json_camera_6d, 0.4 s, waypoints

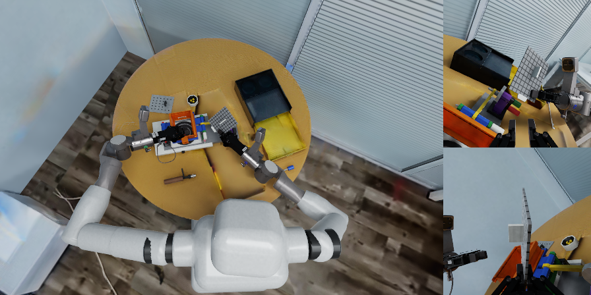R -6 -70 1115, -74 -66 14, 48 -38 79, 3. L -149 -71 1081, 93 -26 27, 37 57 -73, 17. Camera 1227, 0 -31 -95
{"right": {"position": [-0.006, -0.070, 1.115], "rotation": [0.467, -0.652, -0.598, 0.483, -0.378, 0.790], "gripper": 0.003}, "left": {"position": [-0.149, -0.071, 1.081], "rotation": [-0.037, -0.780, -0.625, 0.371, 0.570, -0.733], "gripper": 0.017}}

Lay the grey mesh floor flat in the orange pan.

{"right": {"position": [0.007, -0.109, 1.121], "rotation": [0.437, -0.457, -0.774, 0.645, -0.440, 0.624], "gripper": 0.000}, "left": {"position": [-0.134, -0.101, 1.067], "rotation": [0.141, -0.633, -0.761, 0.454, 0.725, -0.518], "gripper": 0.018}}
